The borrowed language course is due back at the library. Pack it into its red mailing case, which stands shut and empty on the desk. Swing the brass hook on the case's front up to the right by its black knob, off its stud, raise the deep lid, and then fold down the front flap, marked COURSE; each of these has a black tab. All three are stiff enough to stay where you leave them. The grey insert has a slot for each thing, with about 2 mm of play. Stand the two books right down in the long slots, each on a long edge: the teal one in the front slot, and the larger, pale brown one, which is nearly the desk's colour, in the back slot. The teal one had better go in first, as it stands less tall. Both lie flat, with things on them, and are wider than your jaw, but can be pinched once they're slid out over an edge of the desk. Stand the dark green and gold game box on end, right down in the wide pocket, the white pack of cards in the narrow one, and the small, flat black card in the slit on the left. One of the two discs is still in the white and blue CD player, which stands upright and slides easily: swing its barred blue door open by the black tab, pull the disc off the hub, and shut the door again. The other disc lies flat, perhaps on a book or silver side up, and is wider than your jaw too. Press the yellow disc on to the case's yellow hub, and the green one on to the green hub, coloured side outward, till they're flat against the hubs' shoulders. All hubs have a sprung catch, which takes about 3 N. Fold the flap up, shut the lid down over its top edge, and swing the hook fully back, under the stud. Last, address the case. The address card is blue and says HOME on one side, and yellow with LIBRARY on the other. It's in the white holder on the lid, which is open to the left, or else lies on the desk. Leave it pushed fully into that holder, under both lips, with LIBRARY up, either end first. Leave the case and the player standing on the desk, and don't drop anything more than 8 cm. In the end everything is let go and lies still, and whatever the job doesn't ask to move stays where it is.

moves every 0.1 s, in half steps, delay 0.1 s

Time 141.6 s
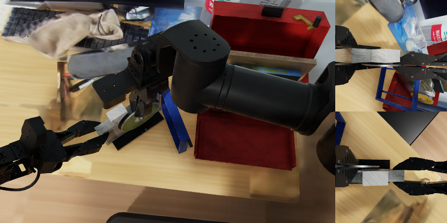C571 R482678308480597487441499581004e571608273 L459687299566558548559500419026e376591226

R511502481
R511502483
R511502487
R508502494
hold
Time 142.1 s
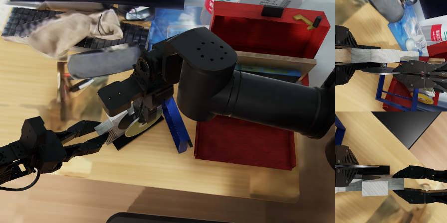C571 R484679305480597486441499581004e574608273 L459687299566558548559500419026e376591226

hold
hold
R498478492498500502497
R495458486496500504497
R498418492493500510497
R504390498491500515497
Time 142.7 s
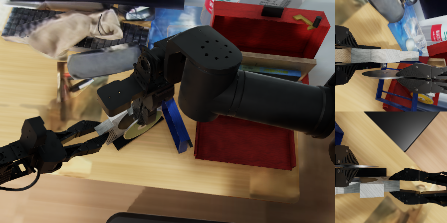C571 R484671301477596482441501581004e576606273 L459687299566558548559500419026e376591226

R508376508491502517497
R508376506491500517497
R509398510495502512497
R511420509496504506497
R531444514501514490497e511434509
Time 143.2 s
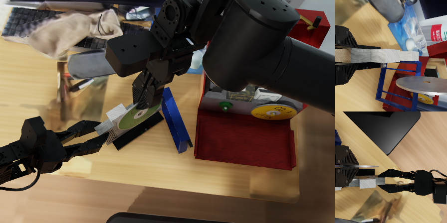C571 R487644302467591475442501582004e582596274 L459687299566558548559500419026e376591226

R550454525507522476497e505412510
R574460530512532461497
R584462527515540455497
R591490523515538457497
R597516522516538461497e498432494
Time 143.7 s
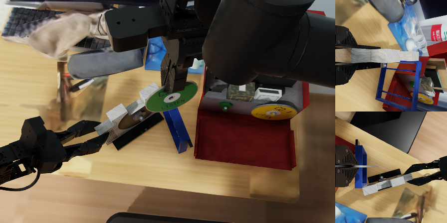C571 R505637309492599490472507596004e582580276 L459687299566558548559500419026e376591226

R595560514510534471497e512474495
R589582511509528479497
R578598497501526486497
R566596492502522492497
R550578491502518494497
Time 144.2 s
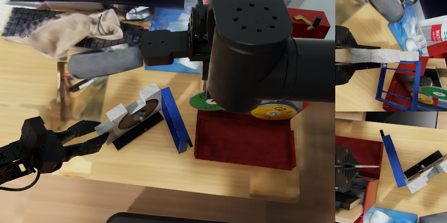C571 R527657311508600497500503600004e586580275 L459687299566558548559500419026e376591226

R537562490500514496497
R528552494502512496497
R528550496502512496497e502488500
R519554513504508498497
R511568519
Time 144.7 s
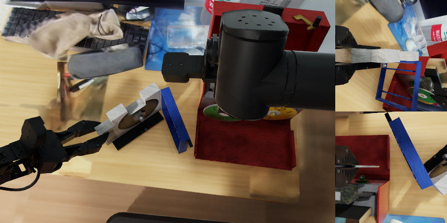C571 R535671311511599499511500599004e588587274 L459687299566558548559500419026e376591226

R507564512
R505548510
R498522508
R500508502e494494502
hold
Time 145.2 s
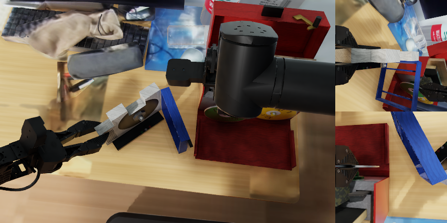C571 R536682313511599498511501599004e588592274 L459687299566558548559500419026e376591226

R498496504
R496498502
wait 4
R498500506502502498497
R496502508
R499502510
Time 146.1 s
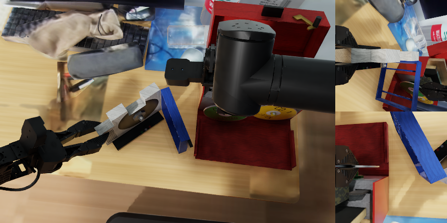C571 R535682314512599499512500599004e586590274 L459687299566558548559500419026e376591226

R503502512
R503500512
R501498512e492478504
R501498512e492476504
R505494518
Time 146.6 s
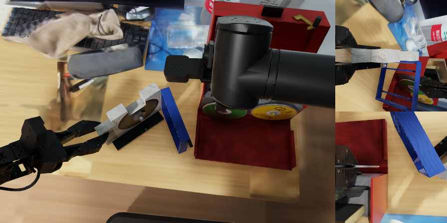C571 R536682316511599498512501599004e585589275 L459687299566558548559500419026e376591226

R503496518
R501494518
R501494518
R501494514
R501494512
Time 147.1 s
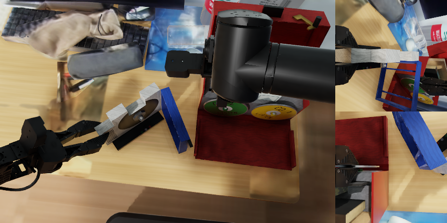C571 R536682318512599497512501599004e584587275 L459687299566558548559500419026e376591226

R501494510
R501494510
R500494508
R500494508
R500494508
R500494508
R500498506
R500502506
R498502504
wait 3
R500500504502500500514
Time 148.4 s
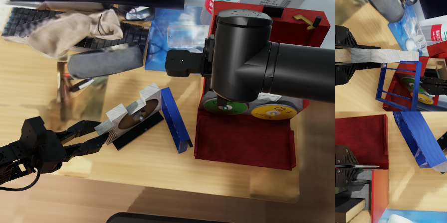C571 R536683319512599498512501599004e584586275 L459687299566558548559500419026e376591226

R500500502502500500506
R498478502
R496456496
R496448492500492500500
R497454486500484500500
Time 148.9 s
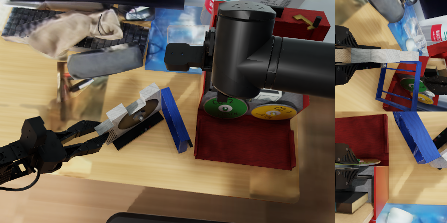C571 R535675321512599501510498600009e585582275 L459687299566558548559500419026e376591226

R496476470498466502500
R494490460498448504500e543450483
R495500452498438504500e549454479
R497500456500434504500
R495504454500434504500
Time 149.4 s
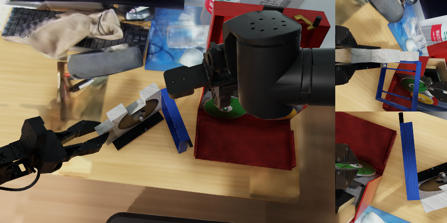C571 R531671313505600507462495592009e594572271 L459687299566558548559500419026e376591226

R495502454500434504500
R495502454498434504500
R495502456500434504500
R495502456500434504500e537508482
R493502456500434502500e531514484
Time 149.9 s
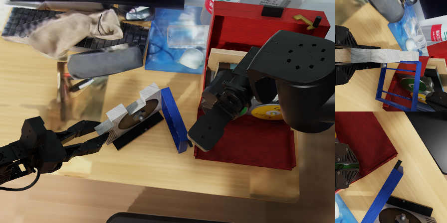C571 R527670304495599510415490551009e604567266 L459687299566558548559500419026e376591226

R492504458500434504500
R492504460500434504500
R492504464500438504500
R488502469502440504500
R482508467502450504500e491516511
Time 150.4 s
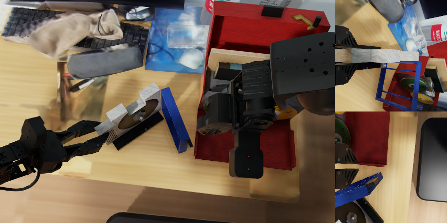C571 R523670294484599507401485491009e606569265 L459687299566558548559500419026e376591226

R478514467500460502500e487522513
R460520460496488504500
R446522459494512506500
R435514456489528513500
R427506458487542517500
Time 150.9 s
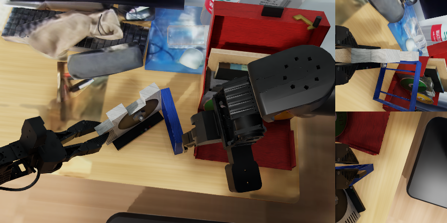C571 R511673287478597505403478488009e603575268 L459687299566558548559500419026e376591226

R422502467485546517500
R420502471483544517500e487556511
R419502481481542519500e481564513
R417502483477542519500
R418500497475542518500
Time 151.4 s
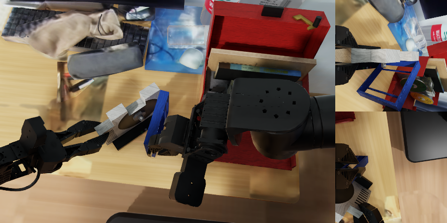C571 R490673284463593505413464532009e599587270 L459687299566558548559500419026e376591226

R416498507475542519500
R425500520475542518500
R433502524473540516500e464568502
R449502523477532511500e472558498
R463504514481522509500
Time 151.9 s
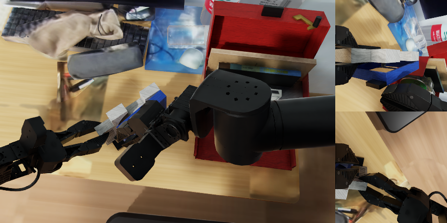C571 R472672291451587502437463568009e590599272 L459687299566558548559500419026e376590226

R475504512486516507500
R481506509486514505500
R488504505492508502500 L504500498
R496504502 L508500494
R500504502 L510500493
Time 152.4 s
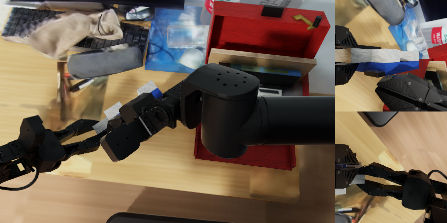C571 R468672292447585499444466576007e588604271 L457687300565558549560501420026e376590226

R500504502 L510500493
L510500493
L510500493
L510500493
L510500493
R515500487 L510500493
R530494472500502502500 L510500493
R568508468502508504500 L506500494
R598524470504512508500
R621542477508518508506 L500500500500500500519
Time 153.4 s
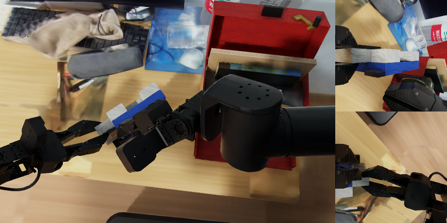C571 R480672290444582507451460577007e600605265 L459687299566558548559500419026e376590225

R625546481512522505506 L498500500500500500519
R629548480516526501511e602526400 L485486489500500500516
R629548484518530499508e590524395 L471474480500500500506
R627552476518532495512 L456456469
R629550474519532489509 L450440461
